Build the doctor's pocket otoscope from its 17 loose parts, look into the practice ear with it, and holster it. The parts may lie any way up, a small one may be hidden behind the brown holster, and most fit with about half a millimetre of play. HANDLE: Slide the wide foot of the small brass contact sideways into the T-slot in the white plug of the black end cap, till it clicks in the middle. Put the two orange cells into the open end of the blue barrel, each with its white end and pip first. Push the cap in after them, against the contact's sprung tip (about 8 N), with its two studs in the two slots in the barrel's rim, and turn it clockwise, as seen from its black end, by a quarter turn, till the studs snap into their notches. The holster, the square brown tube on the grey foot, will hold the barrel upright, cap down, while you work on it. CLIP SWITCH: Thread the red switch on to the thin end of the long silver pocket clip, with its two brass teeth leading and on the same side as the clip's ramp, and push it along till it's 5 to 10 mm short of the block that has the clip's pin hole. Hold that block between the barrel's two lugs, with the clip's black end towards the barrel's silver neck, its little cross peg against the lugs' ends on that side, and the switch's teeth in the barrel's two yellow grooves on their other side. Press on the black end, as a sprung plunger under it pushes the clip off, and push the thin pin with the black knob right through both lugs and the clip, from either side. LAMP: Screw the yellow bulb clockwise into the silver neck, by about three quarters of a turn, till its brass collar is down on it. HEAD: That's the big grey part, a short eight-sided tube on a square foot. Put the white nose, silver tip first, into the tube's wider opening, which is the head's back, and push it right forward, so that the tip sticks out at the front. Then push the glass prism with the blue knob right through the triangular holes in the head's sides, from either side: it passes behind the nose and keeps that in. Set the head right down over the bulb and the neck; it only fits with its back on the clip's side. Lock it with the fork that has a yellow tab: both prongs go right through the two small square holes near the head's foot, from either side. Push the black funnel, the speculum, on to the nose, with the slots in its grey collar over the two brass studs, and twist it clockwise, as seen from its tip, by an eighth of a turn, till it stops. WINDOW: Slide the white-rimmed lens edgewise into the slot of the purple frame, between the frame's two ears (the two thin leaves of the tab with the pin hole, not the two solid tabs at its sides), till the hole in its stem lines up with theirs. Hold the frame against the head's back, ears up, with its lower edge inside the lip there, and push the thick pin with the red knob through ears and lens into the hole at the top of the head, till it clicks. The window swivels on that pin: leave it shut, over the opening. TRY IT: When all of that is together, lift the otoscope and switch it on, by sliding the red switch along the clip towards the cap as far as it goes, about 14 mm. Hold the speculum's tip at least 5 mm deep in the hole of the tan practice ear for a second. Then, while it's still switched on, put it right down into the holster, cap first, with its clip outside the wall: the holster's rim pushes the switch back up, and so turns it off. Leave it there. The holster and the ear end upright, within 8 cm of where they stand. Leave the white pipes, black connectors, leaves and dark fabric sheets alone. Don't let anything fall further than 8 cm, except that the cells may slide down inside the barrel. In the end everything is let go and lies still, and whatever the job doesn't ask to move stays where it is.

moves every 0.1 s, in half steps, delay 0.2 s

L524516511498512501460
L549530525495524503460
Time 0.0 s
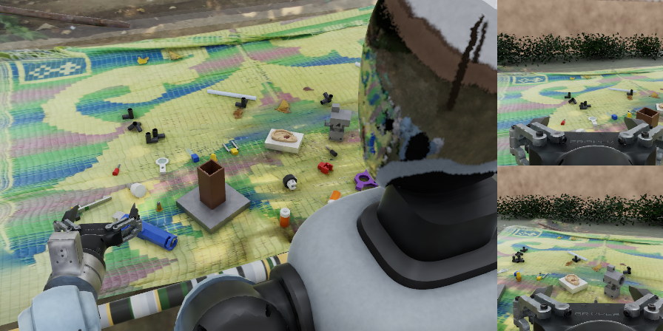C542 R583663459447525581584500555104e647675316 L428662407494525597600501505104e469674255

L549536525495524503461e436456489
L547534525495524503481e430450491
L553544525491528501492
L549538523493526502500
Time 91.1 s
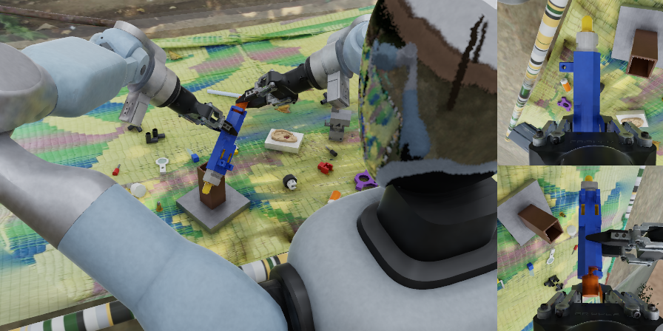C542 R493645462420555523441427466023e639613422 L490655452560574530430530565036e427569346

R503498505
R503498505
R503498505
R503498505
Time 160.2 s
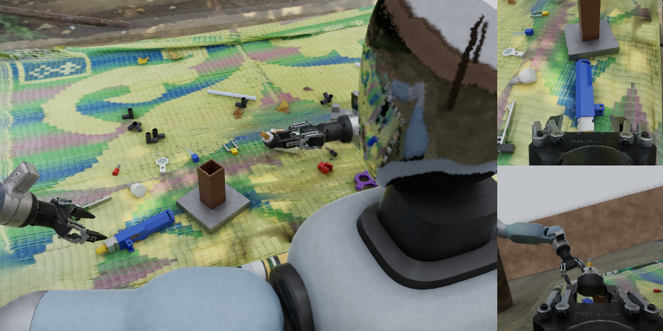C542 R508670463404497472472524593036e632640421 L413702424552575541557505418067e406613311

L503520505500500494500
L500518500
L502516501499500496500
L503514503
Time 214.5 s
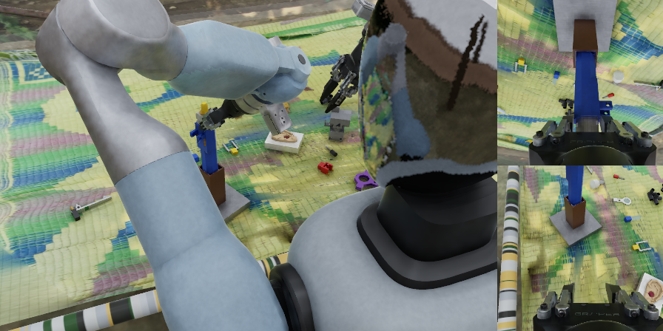C542 R540656478448586496482494598044e639587417 L472658464448571548430498428036e455559369

L499516498
L501518498
L501518498
L499522498
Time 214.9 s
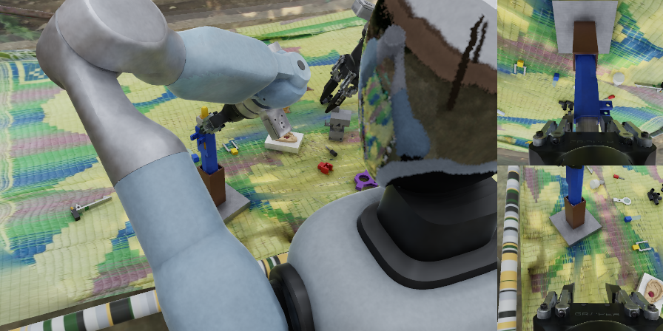C542 R540656478448586496482494598044e639587417 L472661464448571548430498428036e454561370

L499526496
L499526496
L500500500500500500490
hold
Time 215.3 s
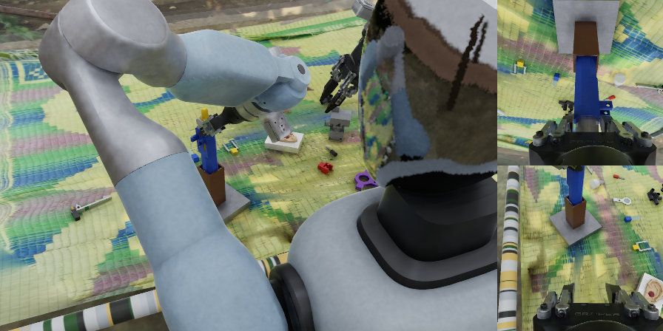C542 R540656478448586496482494598044e639587417 L472662465448570549431499428036e454562371

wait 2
L501502496503500503490
L500502492507502504490
L500510494
L499514498
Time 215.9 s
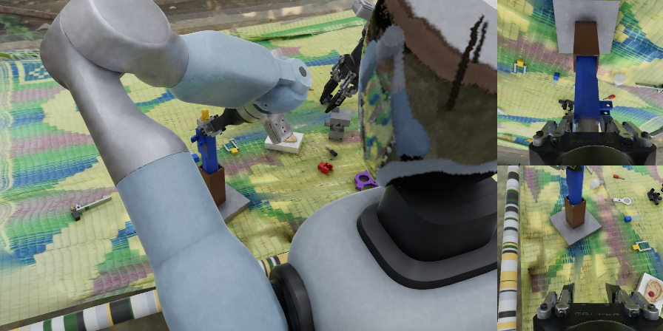C542 R540656478448586496482494598044e639587417 L472662464447569550431499428036e454562371

L500518500
L500520500e491522514
L499518502e490524514
L498520499
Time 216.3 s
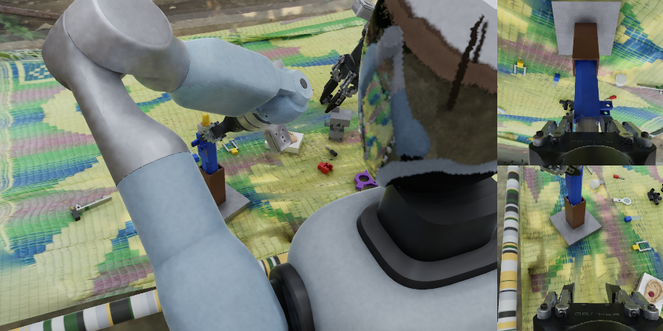C542 R540656478448586496482494598044e639587417 L472665464447568551430499429036e454563372

L498522499
L498524499
L498526499
L498524501e491526514
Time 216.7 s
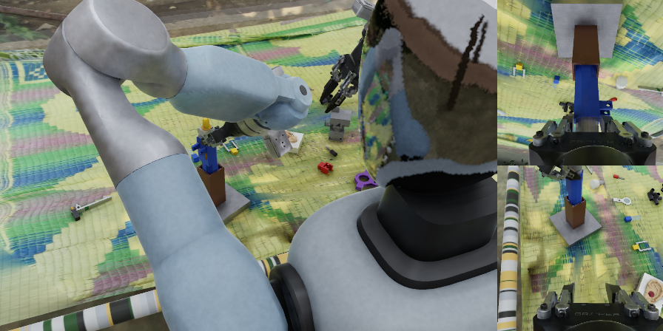C542 R540656478448586496482494598044e639587417 L472668464447567552430500429036e453566374

L498524501e490528514
L498522499
L498520501
L498522501
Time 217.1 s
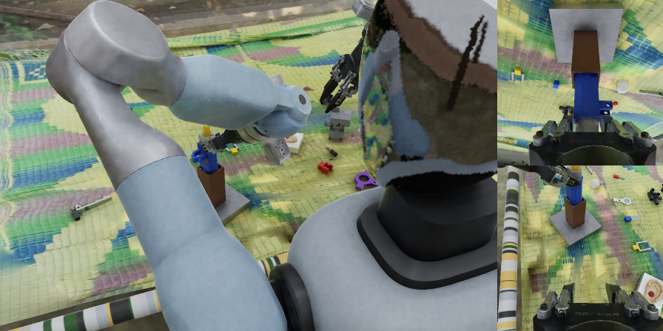C542 R540656478448586496482494598044e639587417 L472672464447567552430499429036e452570376

L498518501
L498514501
L497514503e491522508
L497514503e489524507
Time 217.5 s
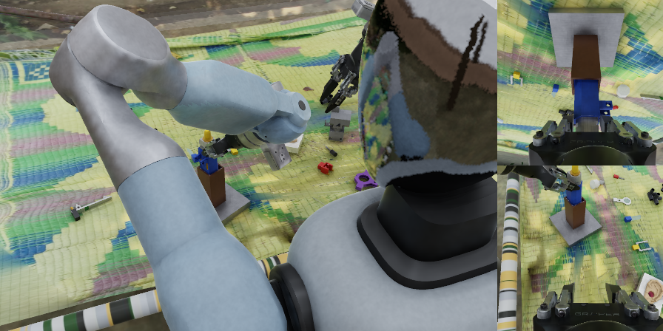C542 R540656478448586496482494598044e639587417 L472676464447568551430499429036e452572377

L495512503
L495512503
L496514501
L498512501
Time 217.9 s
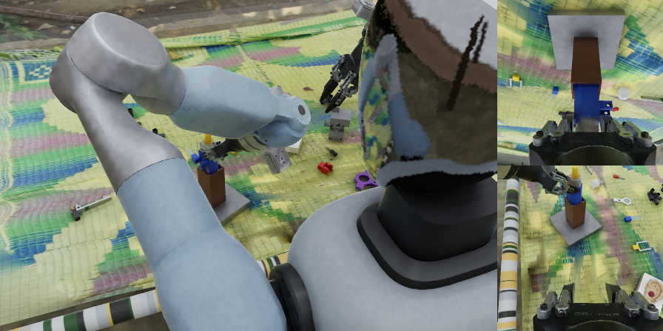C542 R540656478448586496482494598044e639587417 L472678464447568552430499429036e451575378

L498510501
L498510499
L498510499
L498510499
L498510499
L498510499
L498512499
L498506499
L500502500
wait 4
L500502500500500500516
L500502500500500500516
L500502500500500500514
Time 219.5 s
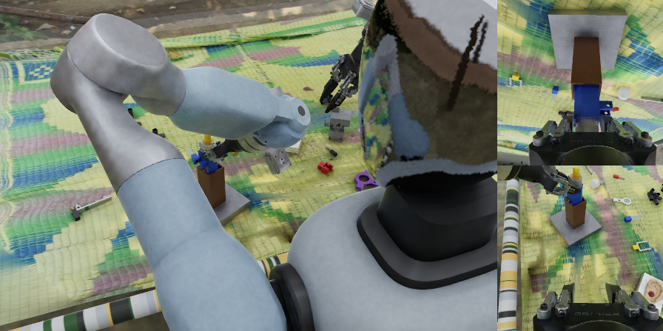C542 R540656478448586496482494598044e639587417 L472678464447567552430500429036e451575378

hold
hold
hold
hold
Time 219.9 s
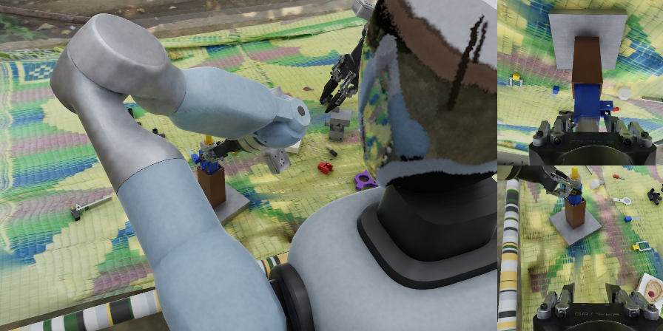C542 R540656478448586496482494598044e639587417 L472678464447567552430500429051e451575378

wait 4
L512484487
L525466474
L537454469
L537454469
L525472480
L512488495
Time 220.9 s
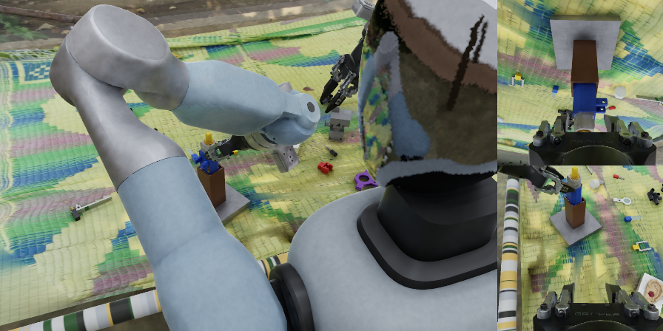C542 R540656478448586496482494598044e639587417 L476672459447567551431499428051e452571377

hold
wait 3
L492498491504500493493
L484500485509502486493
L477502480509500484495
